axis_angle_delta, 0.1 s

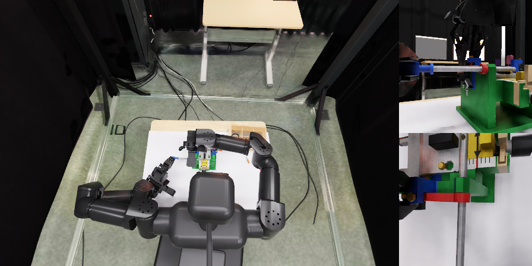R 444 77 128, 26 0 -97, 3 100 0, 9. L 366 203 116, 85 -52 0, 0 0 -100, 18. Camera -88 36 1337, 46 1 -89, 3 -100 1

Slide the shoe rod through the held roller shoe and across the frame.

right position: 0.0 0.0 0.0; rotation: 0.99 0.01 0.17 0.1; gripper: 0.0
left position: -0.1 -0.5 0.0; rotation: -0.63 0.48 -0.61 0.5; gripper: 0.0
